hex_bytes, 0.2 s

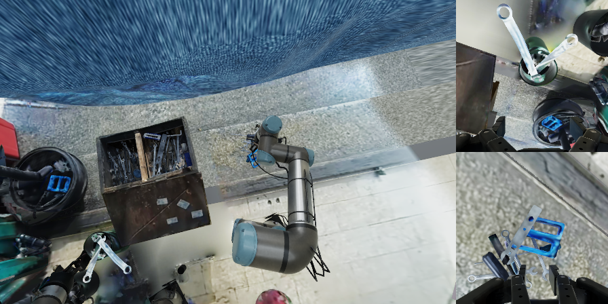R 141 1215 332, -11 99 -2, -66 -9 -74, 35. L -554 925 -165, -27 87 41, -85 -1 -53, 88. Camera 1347, -1 97 24, 100 1 0

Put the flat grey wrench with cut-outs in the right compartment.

9F179B8277CC76D9E4989800800800800800800002
